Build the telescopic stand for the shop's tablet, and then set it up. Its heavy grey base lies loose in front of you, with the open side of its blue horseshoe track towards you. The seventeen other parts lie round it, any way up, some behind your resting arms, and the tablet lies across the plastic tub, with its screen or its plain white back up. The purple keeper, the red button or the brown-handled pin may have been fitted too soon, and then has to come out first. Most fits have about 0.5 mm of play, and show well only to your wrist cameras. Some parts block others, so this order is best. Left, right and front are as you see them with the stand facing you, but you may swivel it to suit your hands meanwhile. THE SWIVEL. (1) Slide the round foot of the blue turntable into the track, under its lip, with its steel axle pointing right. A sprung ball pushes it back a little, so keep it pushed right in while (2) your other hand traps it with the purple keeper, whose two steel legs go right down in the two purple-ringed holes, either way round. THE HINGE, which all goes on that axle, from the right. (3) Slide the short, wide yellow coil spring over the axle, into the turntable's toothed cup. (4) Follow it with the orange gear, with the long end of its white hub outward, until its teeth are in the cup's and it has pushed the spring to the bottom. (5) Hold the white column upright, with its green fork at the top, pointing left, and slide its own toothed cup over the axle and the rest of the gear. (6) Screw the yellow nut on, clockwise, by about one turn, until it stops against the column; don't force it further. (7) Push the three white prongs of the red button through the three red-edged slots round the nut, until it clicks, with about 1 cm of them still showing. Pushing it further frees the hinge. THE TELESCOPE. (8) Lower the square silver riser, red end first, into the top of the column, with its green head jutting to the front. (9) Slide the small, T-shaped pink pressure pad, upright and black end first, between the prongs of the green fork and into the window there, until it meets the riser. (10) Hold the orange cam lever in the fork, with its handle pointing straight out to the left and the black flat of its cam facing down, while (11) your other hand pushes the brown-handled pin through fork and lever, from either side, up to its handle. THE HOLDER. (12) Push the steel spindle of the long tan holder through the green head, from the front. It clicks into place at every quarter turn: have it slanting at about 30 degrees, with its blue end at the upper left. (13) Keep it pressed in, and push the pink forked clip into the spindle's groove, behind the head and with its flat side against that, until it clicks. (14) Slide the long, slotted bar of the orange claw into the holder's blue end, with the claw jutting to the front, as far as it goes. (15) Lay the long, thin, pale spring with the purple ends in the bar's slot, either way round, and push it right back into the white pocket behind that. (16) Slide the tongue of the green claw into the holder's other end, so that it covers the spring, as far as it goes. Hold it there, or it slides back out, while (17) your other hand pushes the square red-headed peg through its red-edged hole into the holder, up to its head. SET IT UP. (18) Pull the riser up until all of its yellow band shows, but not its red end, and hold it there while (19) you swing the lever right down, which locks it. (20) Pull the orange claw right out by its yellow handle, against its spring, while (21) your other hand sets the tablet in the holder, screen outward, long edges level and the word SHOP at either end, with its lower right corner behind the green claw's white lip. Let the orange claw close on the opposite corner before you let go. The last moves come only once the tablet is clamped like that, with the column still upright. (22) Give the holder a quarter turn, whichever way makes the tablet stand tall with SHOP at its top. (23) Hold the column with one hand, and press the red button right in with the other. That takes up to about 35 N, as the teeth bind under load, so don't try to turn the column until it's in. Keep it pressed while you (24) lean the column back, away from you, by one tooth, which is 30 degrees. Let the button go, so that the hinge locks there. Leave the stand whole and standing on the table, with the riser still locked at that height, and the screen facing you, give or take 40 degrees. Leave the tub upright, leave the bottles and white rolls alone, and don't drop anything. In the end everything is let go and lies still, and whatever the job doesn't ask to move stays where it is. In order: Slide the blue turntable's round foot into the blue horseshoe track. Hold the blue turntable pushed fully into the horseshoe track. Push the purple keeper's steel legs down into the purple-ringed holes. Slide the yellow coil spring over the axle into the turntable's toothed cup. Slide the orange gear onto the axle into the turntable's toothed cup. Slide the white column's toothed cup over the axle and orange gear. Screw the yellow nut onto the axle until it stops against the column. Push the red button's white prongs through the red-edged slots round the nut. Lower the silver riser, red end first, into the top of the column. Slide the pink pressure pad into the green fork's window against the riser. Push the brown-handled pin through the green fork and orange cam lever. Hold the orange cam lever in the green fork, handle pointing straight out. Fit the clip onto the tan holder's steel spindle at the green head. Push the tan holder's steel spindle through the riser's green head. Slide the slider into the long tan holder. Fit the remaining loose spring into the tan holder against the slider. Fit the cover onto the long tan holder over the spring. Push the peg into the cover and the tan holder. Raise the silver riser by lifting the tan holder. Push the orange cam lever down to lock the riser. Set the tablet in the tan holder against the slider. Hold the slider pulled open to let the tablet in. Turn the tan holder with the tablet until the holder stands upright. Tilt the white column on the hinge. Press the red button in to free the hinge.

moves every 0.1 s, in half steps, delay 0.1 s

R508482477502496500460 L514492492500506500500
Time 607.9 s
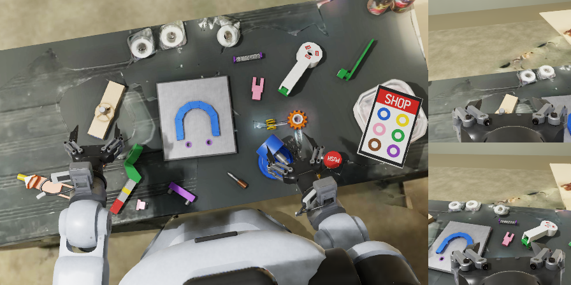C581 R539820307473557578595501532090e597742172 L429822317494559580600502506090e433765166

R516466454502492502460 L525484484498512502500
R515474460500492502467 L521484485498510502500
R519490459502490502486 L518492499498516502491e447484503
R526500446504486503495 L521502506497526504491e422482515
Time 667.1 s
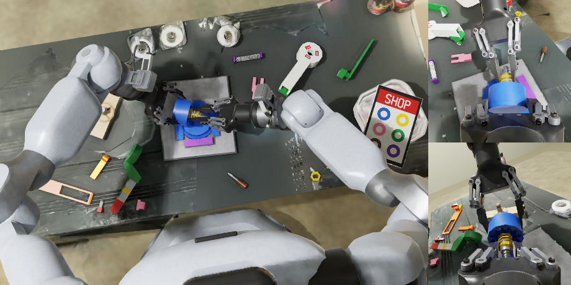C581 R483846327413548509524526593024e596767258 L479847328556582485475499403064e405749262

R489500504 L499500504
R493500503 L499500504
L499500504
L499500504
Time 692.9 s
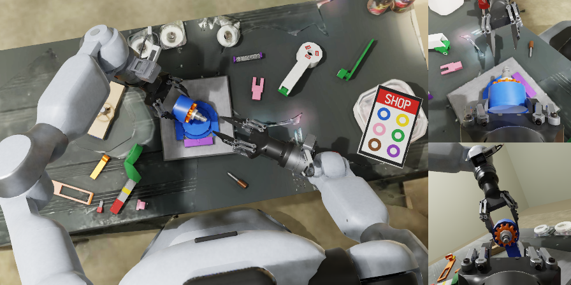C581 R501841320408506538538534586047e592773234 L479847330552581473454500411064e413744274

R526472517515476474500
R532480524515476472500
R540490529515476472500
R540494529513476472500
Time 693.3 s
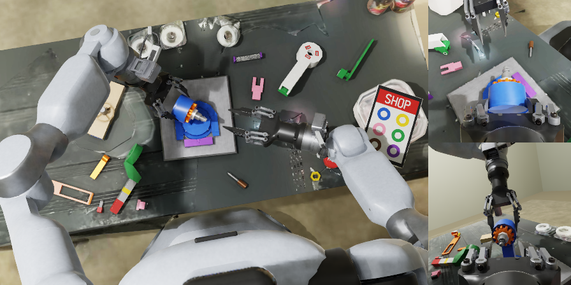C581 R507837324405521524528518594047e603767240 L479847330552581473454500411064e413744274

R540498527513476472500
R542498529513474472500
R542500527513474472500
R543500532515476472500
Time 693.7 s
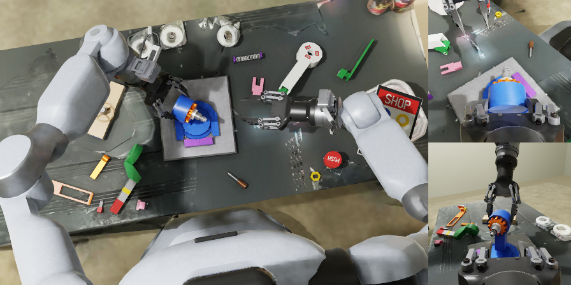C581 R515836330408539510512504599047e608761250 L479847330552581473454500411064e413744274

R544504528513478472500
R542504529513478472500
R544502530513476472500
R543502532513476472500
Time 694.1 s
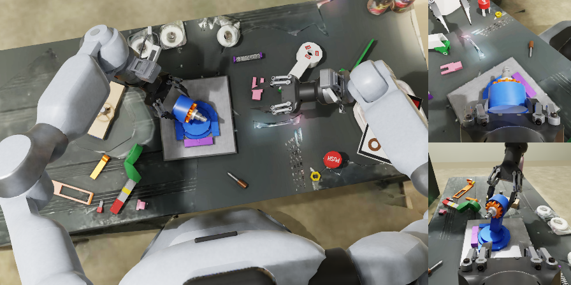C581 R522837335416554501497494600047e610757259 L479847330552581473454500411064e413744274

R547504532513476470500
R546506530511476471500
R545504532513478472500
R545506532513478472500
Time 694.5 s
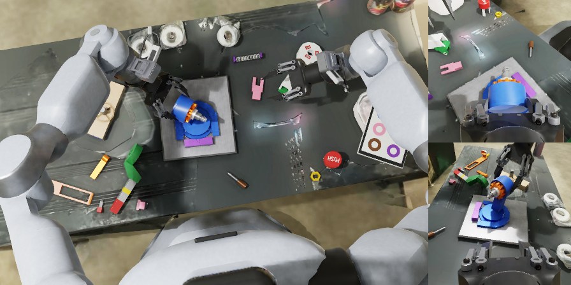C581 R530837342429570493478487597047e610752269 L479847330552581473454500411064e413744274

R544504528513476472500
R544506530513476472500
R542508529513476472500
R542508529511478471500e495466542
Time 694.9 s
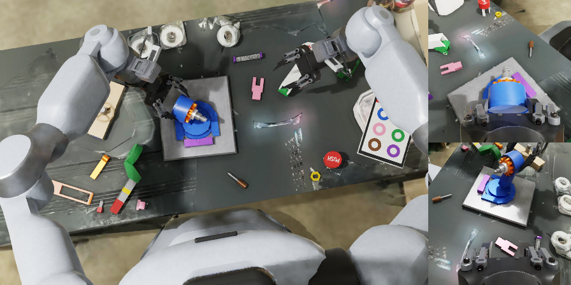C581 R539838348446584490459484590047e609747276 L479847330552581473454500411064e413744274

R542508529511478473500e497464542
R550510531513476472500
R548514528513476470500
R540516527513476472500
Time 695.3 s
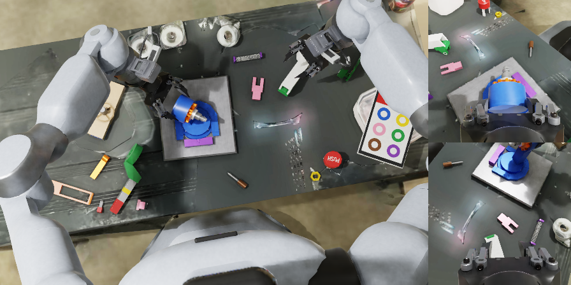C581 R549839356469595492439487578047e607742284 L479847330552581473454500411064e413744274

R531526521511476473500
R531534518511476471500e483488526
R517544507511478471500e482492521
R510544500510480475500
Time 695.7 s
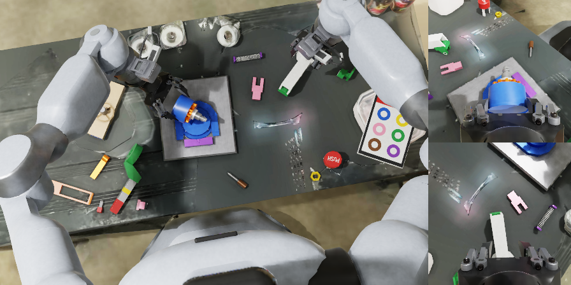C581 R554844360487599496426493567047e604740288 L479847330552581473454500411064e413744274

R499532494507486485500
R501526494503494492500
R505528495501496494500
R505528493
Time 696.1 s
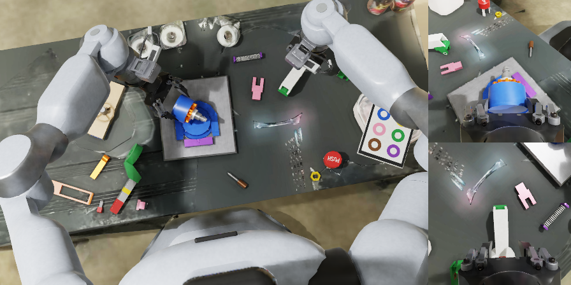C581 R554850360497600501420497560047e601741290 L479847330552581473454500411064e413744274

R505524495
R507522497501498496500
R507522495
R505520493
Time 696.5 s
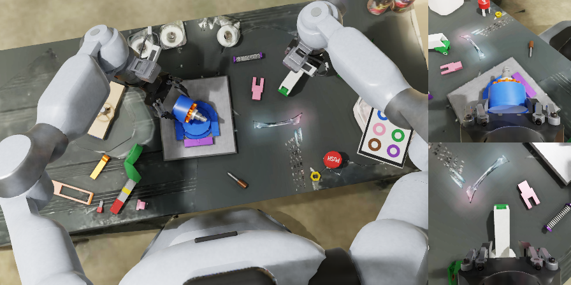C581 R554854360498600501419498559047e599742291 L479847330552581473454500411064e413744274

R507518495499498496500e495498505
R507514495e497496506
R502506498
R506504499
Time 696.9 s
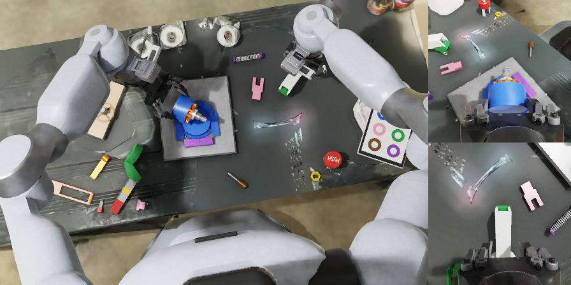C581 R554856360500600501418499558047e598742292 L479847330552581473454500411064e413744274

R504504499
R505504497
R503504496
R503504496
R505504497
R505504497
R503504496
R503504496
R505504497
R505504497
R501524492
R500540490
R503542484
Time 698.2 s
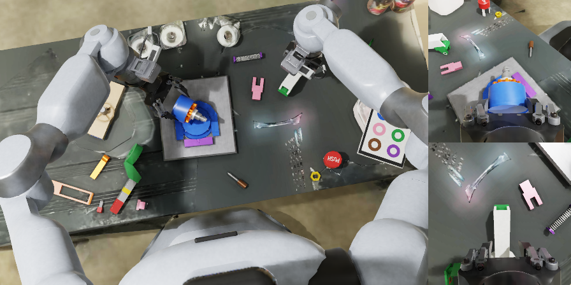C581 R553858360499600502418498558047e597743292 L479847330552581473454500411064e413744274

R506536489
R507530493
R505526493
R507520493
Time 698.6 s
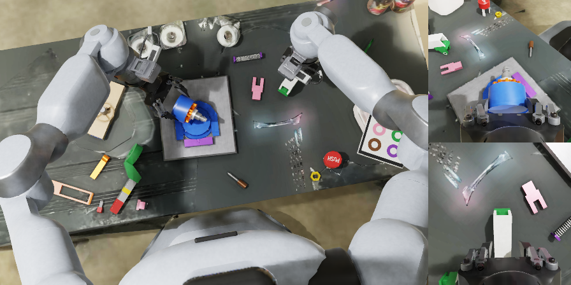C581 R553864359499600501418499558047e594745292 L479847330552581473454500411064e413744274

R507518495
R507520495
R507520495
R505520493
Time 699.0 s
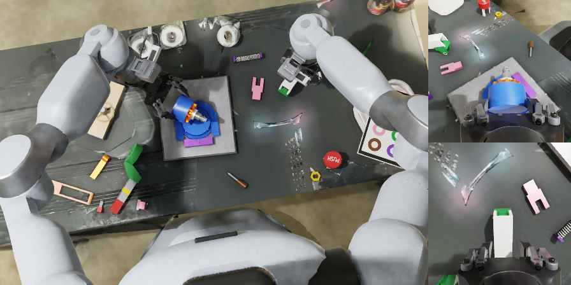C581 R553867359499600501418499558047e592746292 L479847330552581473454500411064e413744274

R507516495
R507510493500502498460
R507506495500502498460
R505506495498500500463
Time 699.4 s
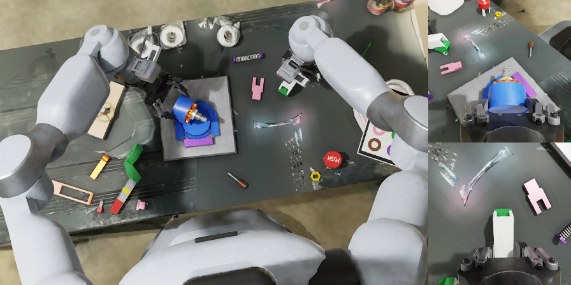C581 R553868359500600502419499558034e592747292 L479847330552581473454500411064e413744274

R507504495498500500470
R507504495500500500470
R505504495500500500470
R507504495
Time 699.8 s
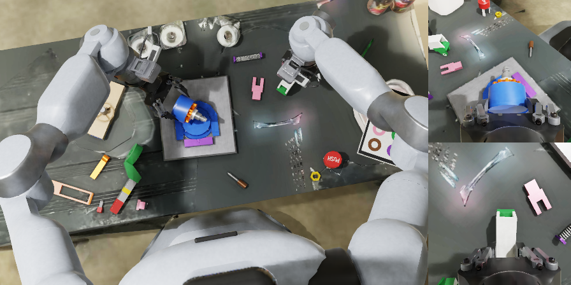C581 R553868359499600502418498558030e593747291 L479847330552581473454500411064e413744274

R507504495
R507504495
R507504495
R507504497
R505504497
R505504497
R505504497
R505504497
R505504497
R505504497
R505504497
R505504497
R505504497
R499478492498506502490
R492452486497508508490
R476448488497514518490
R462456487496520526490
